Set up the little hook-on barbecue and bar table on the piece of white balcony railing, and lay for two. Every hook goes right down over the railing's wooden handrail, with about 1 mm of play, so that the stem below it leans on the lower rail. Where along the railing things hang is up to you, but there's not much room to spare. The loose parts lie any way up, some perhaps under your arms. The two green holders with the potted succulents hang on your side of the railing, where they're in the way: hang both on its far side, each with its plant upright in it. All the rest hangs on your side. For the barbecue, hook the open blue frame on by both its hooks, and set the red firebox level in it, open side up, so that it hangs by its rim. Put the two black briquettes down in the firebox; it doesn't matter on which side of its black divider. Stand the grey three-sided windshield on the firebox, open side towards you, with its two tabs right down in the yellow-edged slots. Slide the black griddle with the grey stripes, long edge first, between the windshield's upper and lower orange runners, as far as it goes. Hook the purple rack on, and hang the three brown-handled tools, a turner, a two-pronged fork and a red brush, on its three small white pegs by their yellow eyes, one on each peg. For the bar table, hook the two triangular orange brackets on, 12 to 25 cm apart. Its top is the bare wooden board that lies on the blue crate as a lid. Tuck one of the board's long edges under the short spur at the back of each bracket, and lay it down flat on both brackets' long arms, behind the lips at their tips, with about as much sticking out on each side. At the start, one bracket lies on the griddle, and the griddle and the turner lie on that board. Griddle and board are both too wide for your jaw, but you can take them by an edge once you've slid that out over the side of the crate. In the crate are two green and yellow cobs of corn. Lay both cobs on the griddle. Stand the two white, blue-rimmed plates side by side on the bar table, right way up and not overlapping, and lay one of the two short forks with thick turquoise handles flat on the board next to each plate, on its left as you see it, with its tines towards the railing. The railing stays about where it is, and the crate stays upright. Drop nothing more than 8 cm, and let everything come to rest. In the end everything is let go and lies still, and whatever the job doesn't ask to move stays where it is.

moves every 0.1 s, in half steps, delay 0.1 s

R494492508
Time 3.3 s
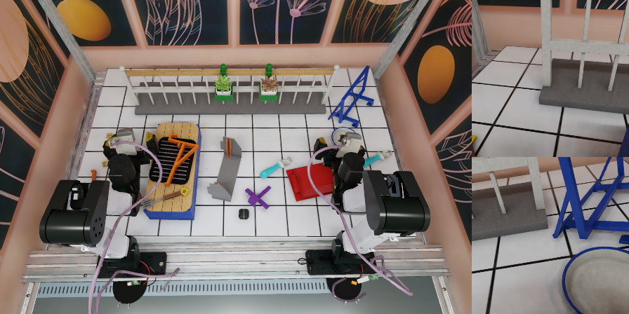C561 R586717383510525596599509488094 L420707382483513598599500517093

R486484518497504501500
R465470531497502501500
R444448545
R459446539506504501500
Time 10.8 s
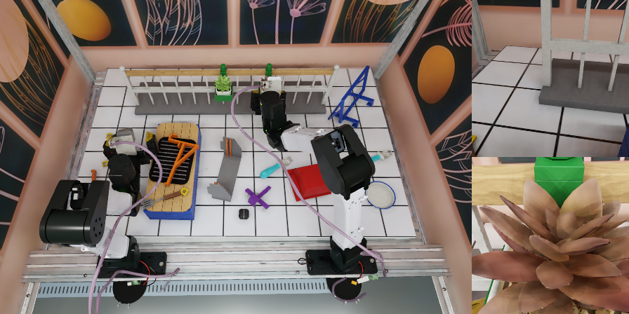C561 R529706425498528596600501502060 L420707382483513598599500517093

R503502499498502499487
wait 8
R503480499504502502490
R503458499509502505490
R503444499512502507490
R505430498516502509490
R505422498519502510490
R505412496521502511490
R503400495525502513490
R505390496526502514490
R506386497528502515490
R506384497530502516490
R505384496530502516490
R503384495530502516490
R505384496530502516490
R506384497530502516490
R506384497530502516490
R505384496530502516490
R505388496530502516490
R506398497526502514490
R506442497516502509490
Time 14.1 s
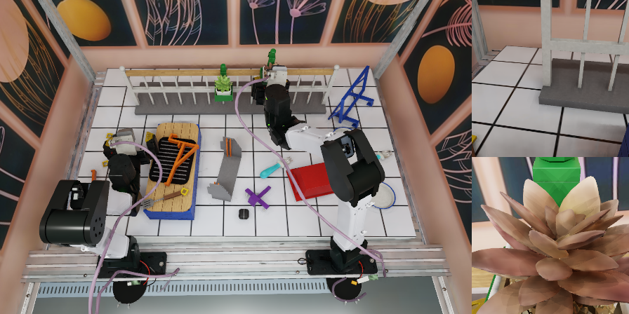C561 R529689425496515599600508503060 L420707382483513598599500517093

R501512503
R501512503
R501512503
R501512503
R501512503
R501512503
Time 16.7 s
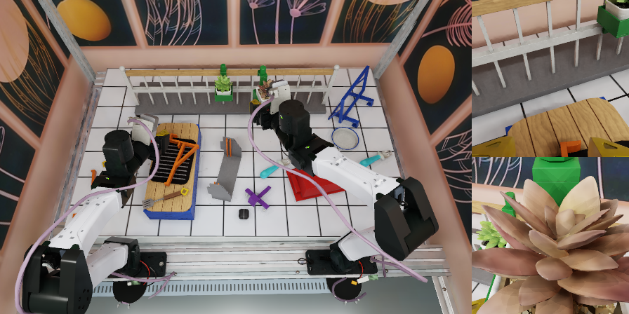C561 R524677393468525592595501532060 L446691378530533590594507466035

R471534398480454487490 L556444471494538503500
R474530404483448489490 L564436466494544503500
R473528415486444488490 L570442458489548503500
R467544430488436489490 L575444454485554503500
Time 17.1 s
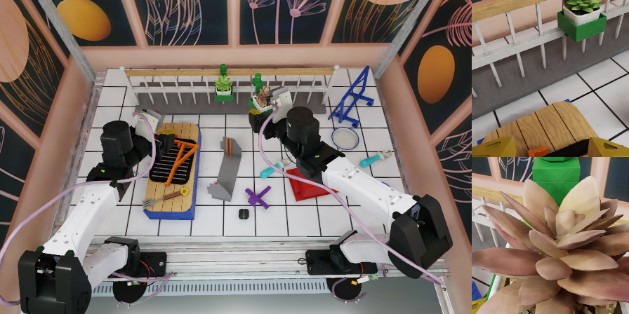C561 R521673383452523585587501549060 L454685375545538581586505450035

R460556444488432489490 L574450456483558502500
R460562451488430489490 L571458456482560504500
R454560450490428490490 L571466452481560506500
R452548449491428491490 L571462447484562505500
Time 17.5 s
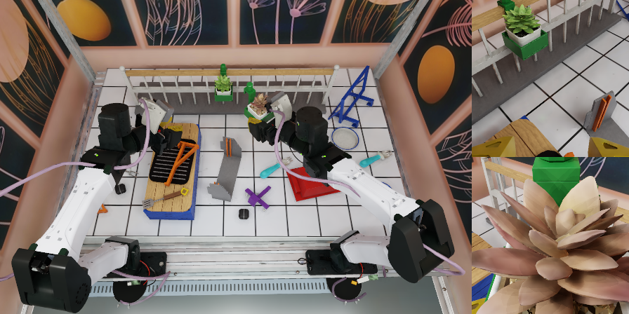C561 R519675379436525573575499566060 L462676372560542568573503432035

R452534449494428494490 L570458445486562504500
R455528449493428496490 L569460448489560503500
R459520449493428496490 L567466447489560503500
R462520448492426498490 L564474453490558502500
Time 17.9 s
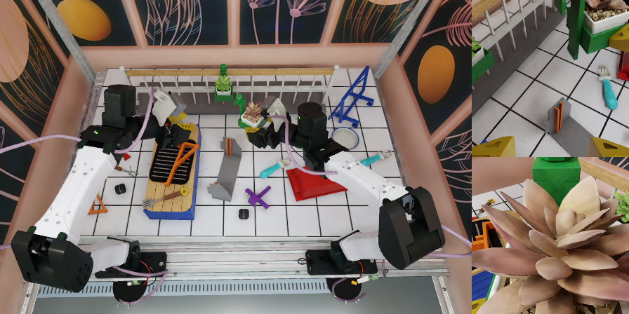C561 R513682377419528551552497585060 L474668368576548544549501413035

R465526443488426496490 L561480458490556502500
R469538436482426495490 L547490471495544502500
R473546431479428493490 L536494483498534504500
R476544430476430494490 L519496485499522502500
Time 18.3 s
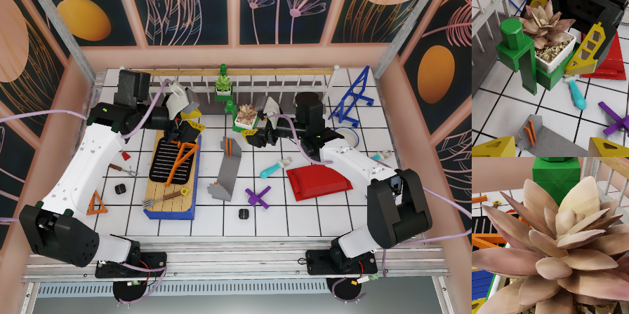C561 R509684376408527528527493596060 L482666366583550525529500404035

R482540431475434496490 L512492486498516499500
R488532433474446497490 L509492482497510496500
R493526433471452498490 L509490484497508496500
R495522434470456500490 L508490486497508496500
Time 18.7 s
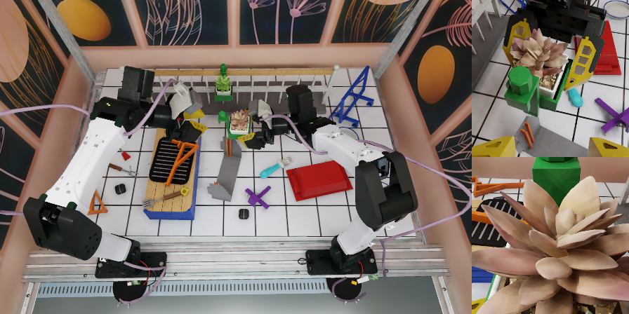C561 R505689374405531507504490599060 L483666366583551521524501403035

R493516437470456502490 L508492486497508496500
R496514439467462503490 L507492488497506496500
R499510443470468502490 L505494491
R499504447473472504490 L503498495
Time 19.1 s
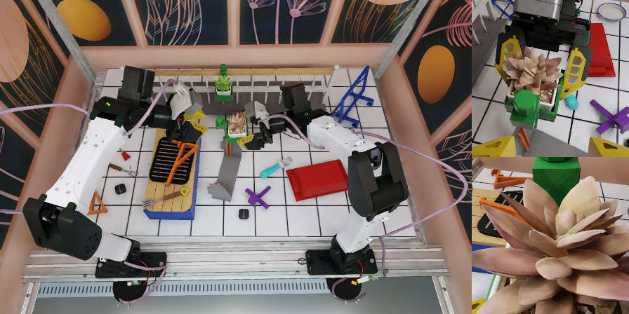C561 R503691373405532496492489599060 L484665364584550519522500402035

R501498448470476505490
R502498449469480504490
R505498448466482504490
R507498449464484503490
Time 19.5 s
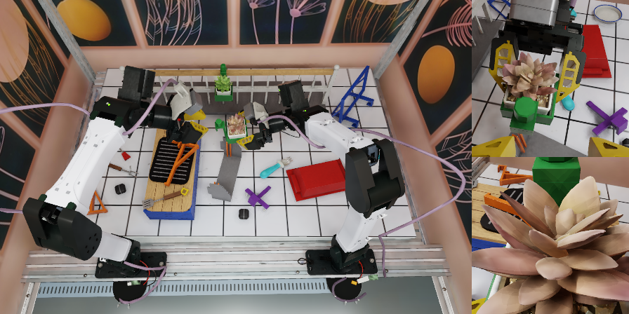C561 R503691374406533493488486598060 L484665364585550518521499402035

R506498451464484503490
R506498451464484503490
R505500453465486502490
R506502455466488500490
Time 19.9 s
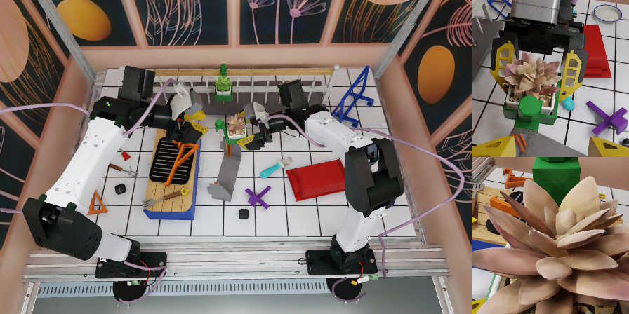C561 R503691373406532490485486598060 L484665364585550518521499402035

R507506461469492499490
R508506468474494497490
R507510474480496496490
R506510480482498495490
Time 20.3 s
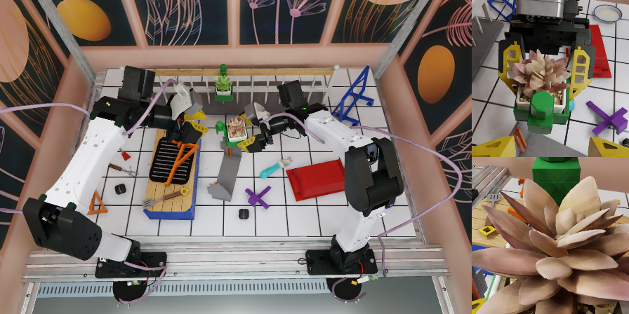C561 R503690369406528483481494598060 L484665364585550518521499402035

R504508488488500496490
R503506495493500496490
R501504498
hold
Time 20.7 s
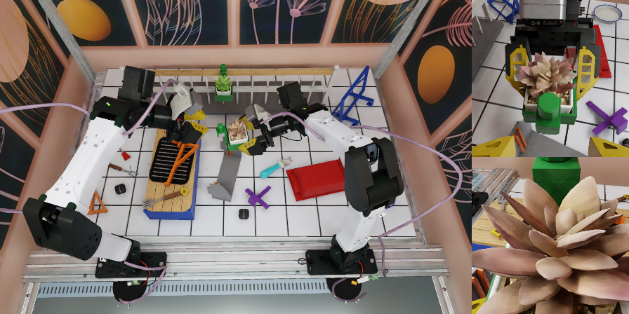C561 R503691367406529481480500598060 L484665364585550518521499402035

hold
hold
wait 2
L516512513502502496500
L529522522505504491500
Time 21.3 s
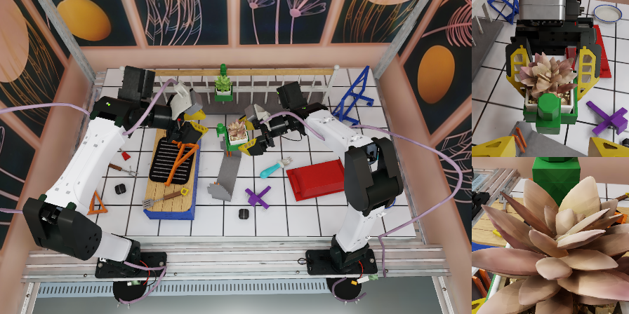C561 R503691367406529481480501598060 L485665364585550518521499402035

L531522523503504490500
L530530521502500492500
L529528518501498494500
L529528513
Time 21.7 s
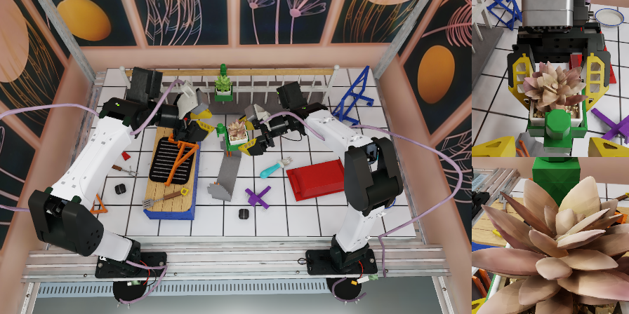C561 R503691367406529481480501598060 L489668366586547517519501402035

L524526515
L516526517
L513524514
L512524507497498501500
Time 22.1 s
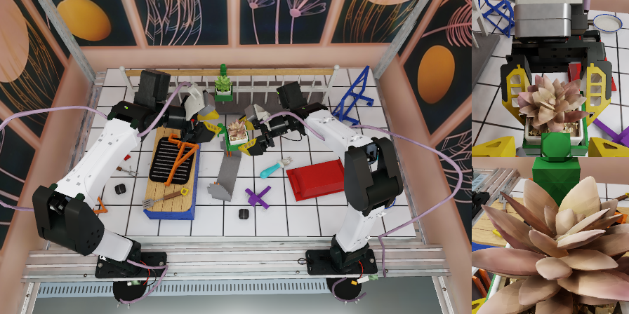C561 R503691367406529481480501598060 L493669367588545516518501402035

L513524500
L513526500495500502500
L509526500495498502500
L504524505495496502500
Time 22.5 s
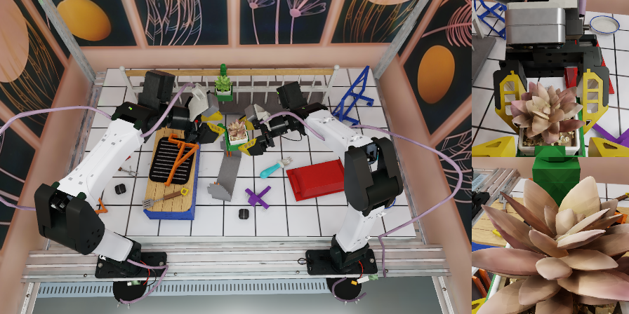C561 R503691367406529481480501598060 L495670366588545515516500401035

L500522504
L499520506
L499522506
L499520506
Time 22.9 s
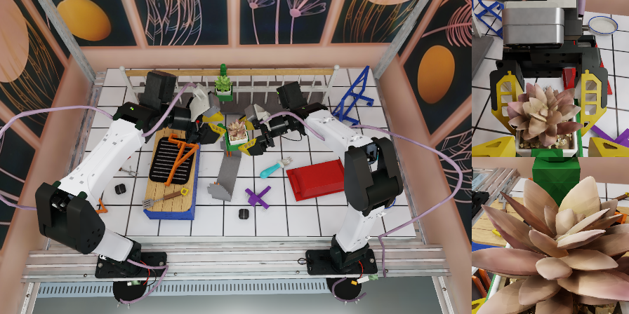C561 R503691367406529481480501598060 L496670366588545514516499401035

L498516504
L500508504
L501504503
hold
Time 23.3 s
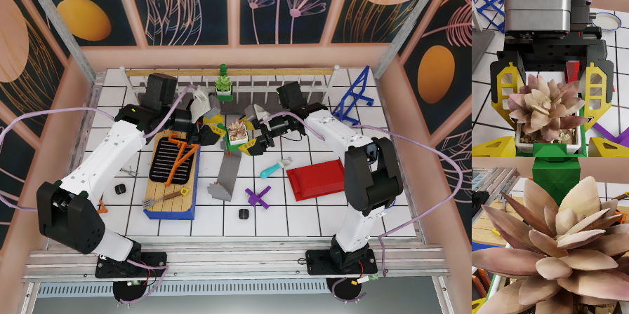C561 R503691367406529481480501598060 L496672366587546515518498402035

hold
hold
hold
hold
L498500499500502500470
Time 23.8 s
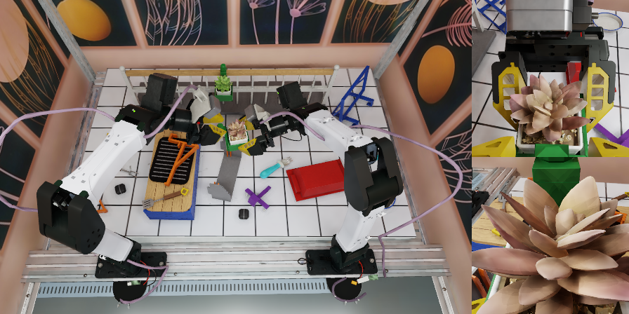C561 R503691367406529481480501598060 L496673367587546516518498402035

L498500499500502500470
L498500499500502500487
L498500499499502502490
L498500499500502500490
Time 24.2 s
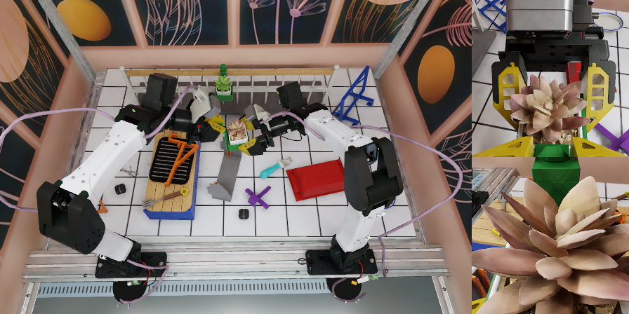C561 R503691367406529481480501598060 L496673367587546516518499402015

L498500499500502500490
hold
hold
hold
hold
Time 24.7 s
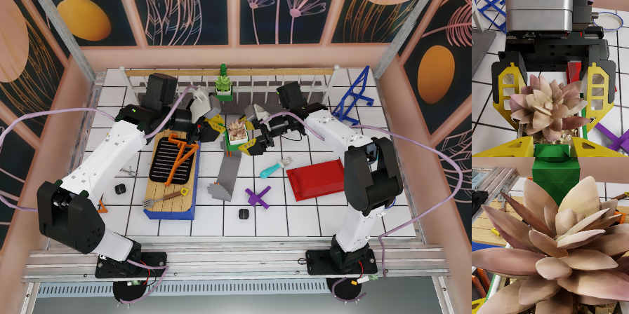C561 R503691367406530481480501598060 L496673367587546516518499402016

hold
L502498496
L502498496
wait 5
R501500498499500502516
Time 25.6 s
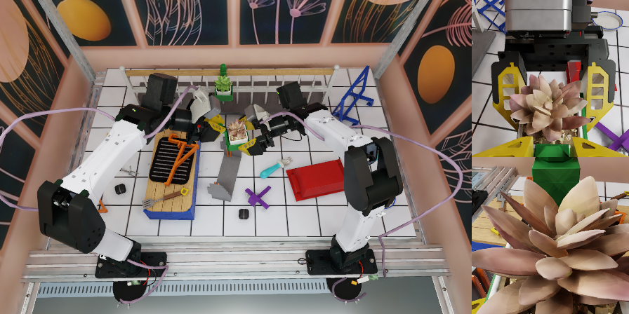C561 R503691367406530481481501598060 L496673367587546515518499402016

R501498498499500502516
R501500498499500502512
R502504496 L503486504
R502504496 L503482504506498497490
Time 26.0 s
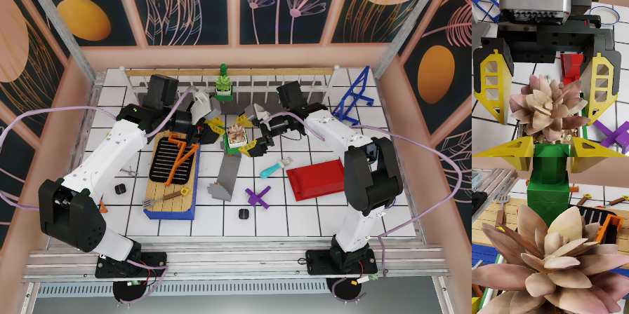C561 R503690368406529481480499598074 L495675366587548513518496402016

R502506496 L503484504506500497490
R502506496 L502484505508500498490
R502506496 L502484505506500497490
R502506496 L503484504506500497490
R502506496 L503484504506500497490
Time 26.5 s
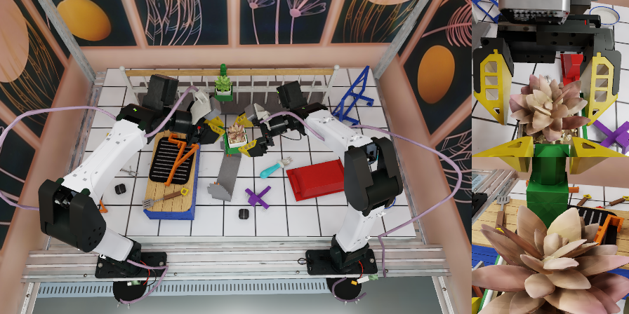C561 R503690368406528481480499598074 L495675366587548513518496402016

R503506495 L503486504506500497490
R502506496 L501486503505500498490
L502490501
L500492500
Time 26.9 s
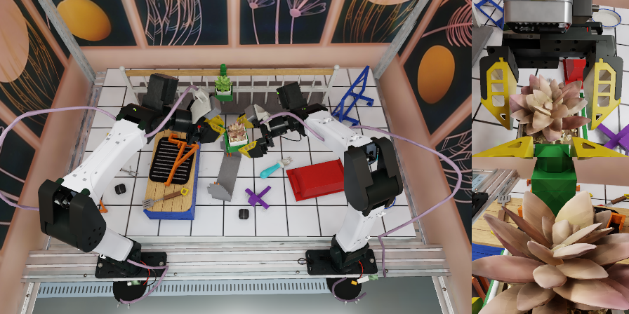C561 R503691367406528481480500598074 L496674367587547514518497402016

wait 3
R512498502
R525498504496502498500
R535496503
R545492501
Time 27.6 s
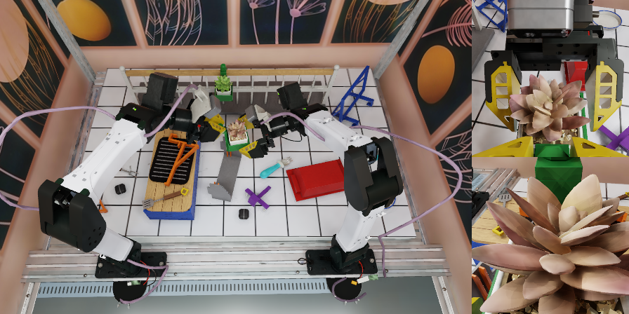C561 R504691367406529481480501598074 L496673367587547515518498402016

R549480501
R551470502
R540466506504494505500 L484492500504492500490
R527472505503494504500 L469484504506486501490
